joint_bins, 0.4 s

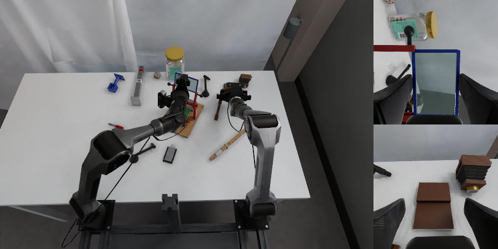R joints -12 132 -74 16 -23 -12, 579 -280 43, 87 -4 -49, -4 -100 -1, 83. L joints -41 121 -85 -74 -40 -29, 482 -37 211, 96 -15 -23, 22 -9 97, 69. Camera -142 -38 951, 50 -1 -87, -1 -100 1

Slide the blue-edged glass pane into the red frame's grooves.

128 128 128 128 128 128 216 129 128 134 139 129 116 72
